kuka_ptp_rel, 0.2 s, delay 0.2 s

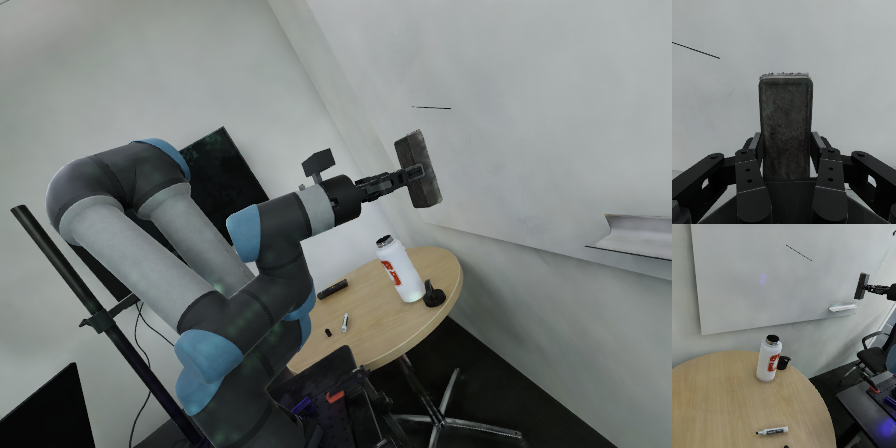R joints -286 -102 153 -208 -31 -19, 248 -396 458, 70 -69 -19, -70 -71 1, 42. Camera -299 -545 546, 85 49 -18, 35 -79 -50

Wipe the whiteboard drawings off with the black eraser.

PTP_REL {A1 0.39, A2 2.45, A3 -2.98, A4 3.04, A5 -2.17, A6 4.26}
GRIP(2.6)
